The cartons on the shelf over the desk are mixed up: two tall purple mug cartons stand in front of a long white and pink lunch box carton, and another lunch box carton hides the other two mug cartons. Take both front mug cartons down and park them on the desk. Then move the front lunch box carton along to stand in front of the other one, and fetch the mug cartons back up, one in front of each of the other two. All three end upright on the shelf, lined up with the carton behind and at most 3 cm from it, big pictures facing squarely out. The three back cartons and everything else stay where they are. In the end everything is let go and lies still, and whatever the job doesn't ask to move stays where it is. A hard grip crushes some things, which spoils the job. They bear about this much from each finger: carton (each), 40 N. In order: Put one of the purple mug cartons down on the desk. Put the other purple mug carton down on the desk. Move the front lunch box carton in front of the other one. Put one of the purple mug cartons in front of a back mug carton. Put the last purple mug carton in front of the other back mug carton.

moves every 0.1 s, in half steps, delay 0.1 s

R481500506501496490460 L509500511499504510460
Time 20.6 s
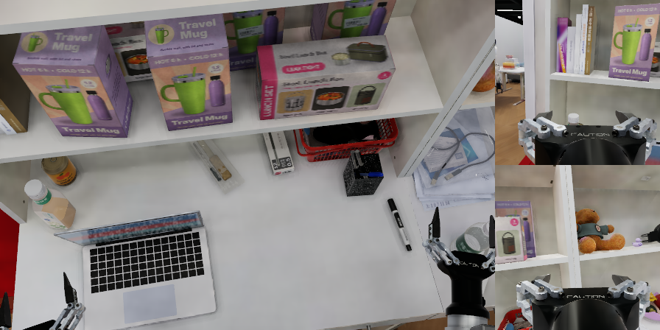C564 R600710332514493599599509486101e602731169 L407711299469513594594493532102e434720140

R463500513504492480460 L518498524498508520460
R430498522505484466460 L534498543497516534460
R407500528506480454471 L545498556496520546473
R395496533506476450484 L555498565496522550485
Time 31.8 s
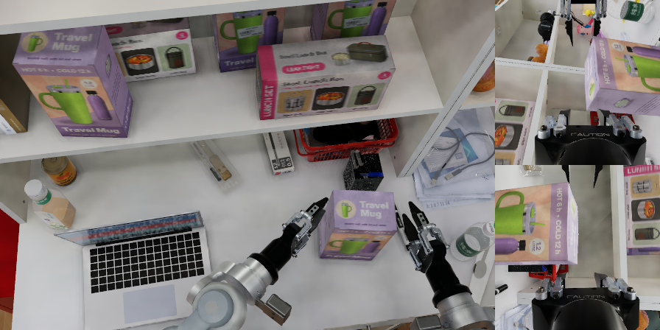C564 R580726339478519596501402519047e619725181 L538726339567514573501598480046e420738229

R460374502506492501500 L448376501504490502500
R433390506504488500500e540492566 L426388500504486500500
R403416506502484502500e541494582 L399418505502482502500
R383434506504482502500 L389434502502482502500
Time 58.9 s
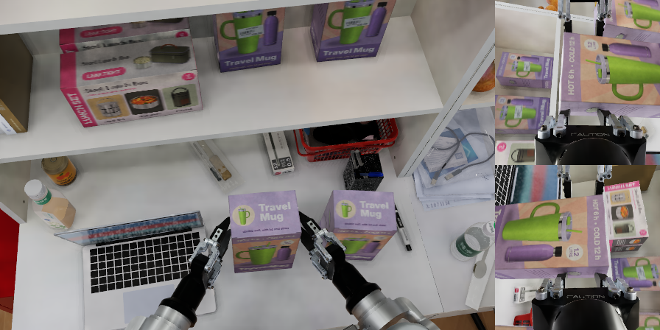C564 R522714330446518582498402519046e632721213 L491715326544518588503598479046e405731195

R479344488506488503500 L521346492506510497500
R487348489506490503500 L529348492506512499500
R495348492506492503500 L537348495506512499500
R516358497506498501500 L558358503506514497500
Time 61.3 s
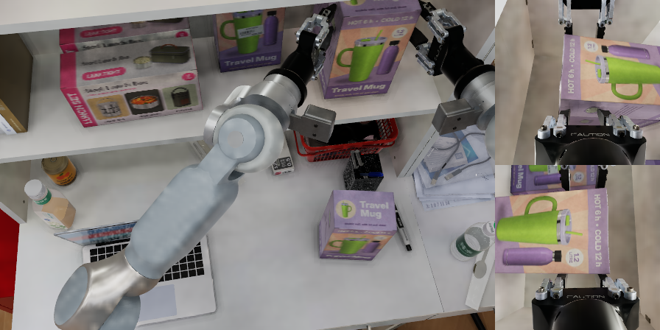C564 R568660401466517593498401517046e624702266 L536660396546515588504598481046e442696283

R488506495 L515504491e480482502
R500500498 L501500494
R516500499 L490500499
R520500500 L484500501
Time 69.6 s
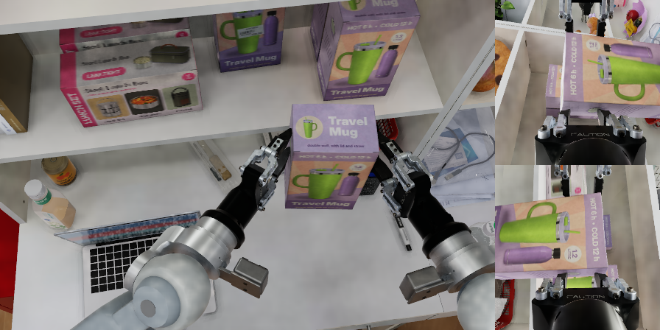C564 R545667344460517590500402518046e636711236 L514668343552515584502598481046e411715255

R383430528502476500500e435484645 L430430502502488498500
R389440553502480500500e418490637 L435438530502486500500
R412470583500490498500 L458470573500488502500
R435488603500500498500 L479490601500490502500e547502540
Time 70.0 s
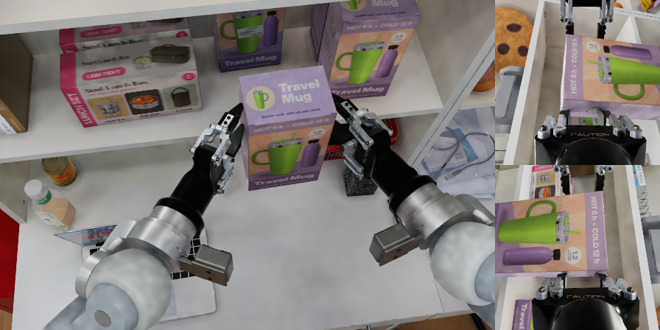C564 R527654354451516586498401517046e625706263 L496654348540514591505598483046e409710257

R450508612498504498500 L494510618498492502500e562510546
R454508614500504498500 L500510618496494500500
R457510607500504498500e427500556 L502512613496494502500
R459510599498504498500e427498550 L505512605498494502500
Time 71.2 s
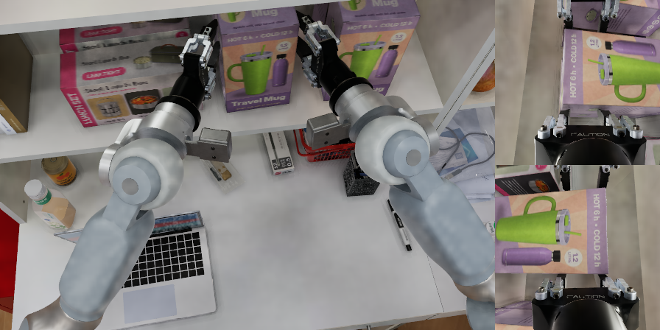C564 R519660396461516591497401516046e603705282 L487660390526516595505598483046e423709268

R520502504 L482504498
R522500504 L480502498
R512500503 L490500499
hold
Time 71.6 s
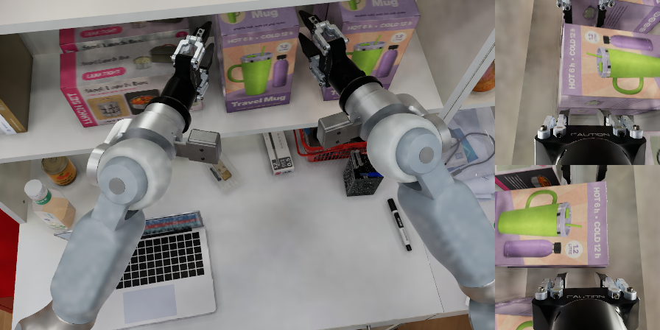C564 R522660397460516590496401516046e604706281 L484661389528516595504598482046e421710267

hold
hold
hold
R504500480500500500540 L504500480500502498540
R507500461500500500540 L505500460500504498540
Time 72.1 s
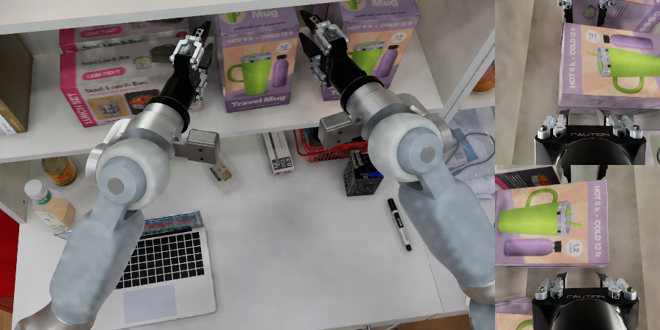C564 R522660396460517590497401517051e605706280 L484661389528516595505598482051e420710266

R513498425500498500540 L508500426502506500540
R519498401500496502527 L511498401502508500527
R522496389502496502515 L516496389502510498515
R522496387502496500506 L516492387502510498506
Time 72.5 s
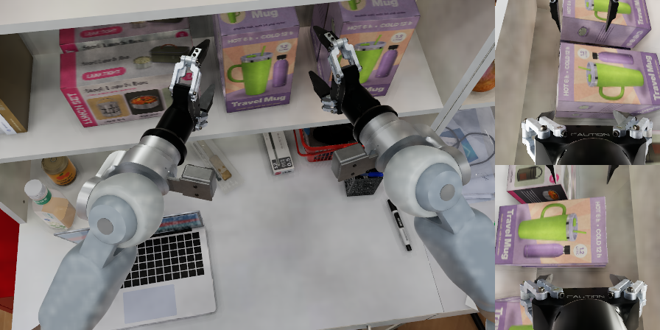C564 R526661381458517589497402517097e612708273 L486662373533516593505598482098e415714260

R517496399 L515496401500510498500
R513496415500496500500e524520460 L511494415502508498500
R509500439e509522471 L505498438
R508496455 L506498454500504500500e503518484
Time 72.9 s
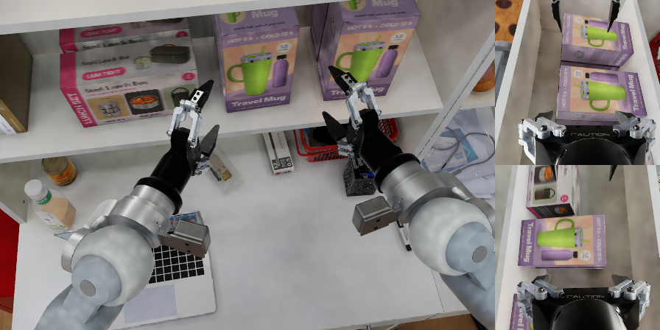C564 R529661363456517588497402517101e620711264 L488661354538515591505598482101e411718252

R504498476 L504498476e510514495
R501498492 L503496492
R500502498
hold
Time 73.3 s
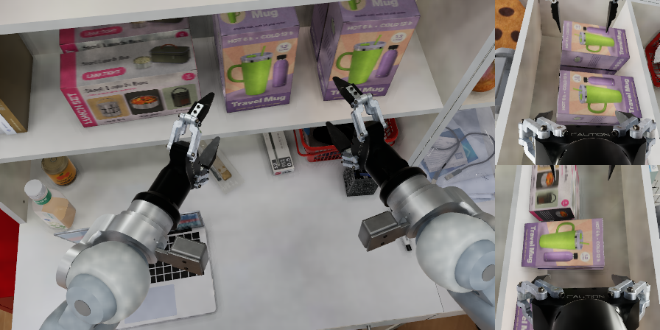C564 R530660358456517588497401517101e621713262 L488661350539515591505598482101e411720250

hold
hold
hold
hold
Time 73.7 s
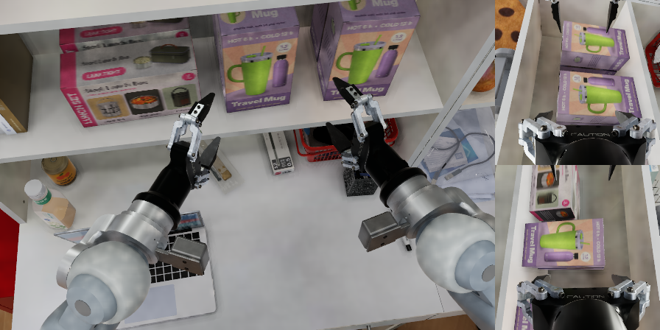C564 R530660358456517588497402517101e621713262 L489661350539515591505598482101e411720250

hold
hold
hold
hold
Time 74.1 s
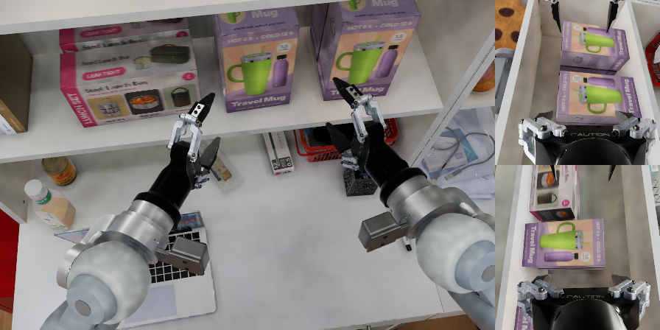C564 R530660358456517588497402517101e621713262 L489661350539515591505598482101e411720250

hold
hold
hold
hold
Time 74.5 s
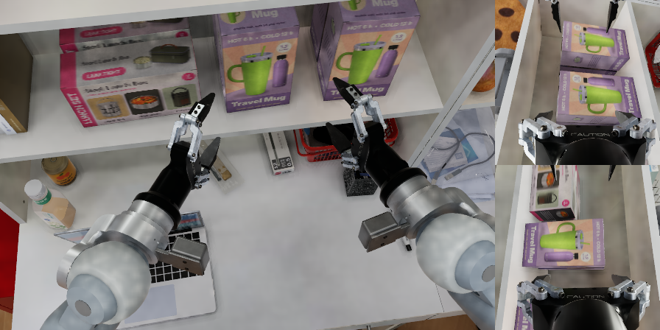C564 R530660358456517588497402517101e621713262 L489661350539515591505598482101e411720250

done
